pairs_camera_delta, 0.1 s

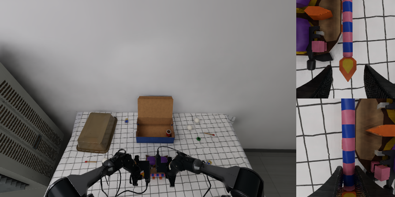R 107 436 785, -18 68 71, 1 -72 69, 14. L -37 421 771, 35 66 67, -1 72 -70, 39. Camera 936, 0 -69 -73

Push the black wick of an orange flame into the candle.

R: grip=-14 | L: position x=+5 y=+6 z=+7 rotation rx=+0.4 ry=+0.2 rz=-0.1 grip=+1
